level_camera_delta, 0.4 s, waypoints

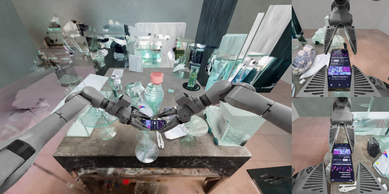R 76 493 435, -76 64 4, 5 1 100, 98. L 6 502 441, 85 53 -5, -5 -1 -100, 71. Base. Camera 725, 0 59 81, 100 1 0

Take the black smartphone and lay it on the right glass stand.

R488505502500500501502 L500500500500500500459
